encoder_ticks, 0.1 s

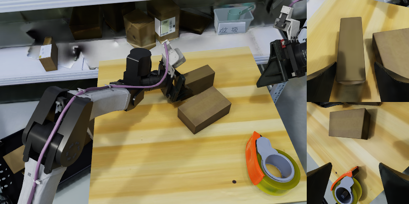R joints -8 130 128 -76 -47 -33, 462 -258 263, 24 71 -66, 58 -65 -49, 87. L joints -24 140 98 23 38 12, 537 -41 160, 43 -86 -27, -90 -44 0, 69. Camera -2 -3 794, 59 8 -81, 5 -100 -6
1960,3531,3503,1186,1509,1670,87,1771,3646,3163,2308,2476,2187,69

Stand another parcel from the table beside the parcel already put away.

1960,3531,3503,1186,1509,1670,87,1771,3676,3189,2303,2461,2175,28
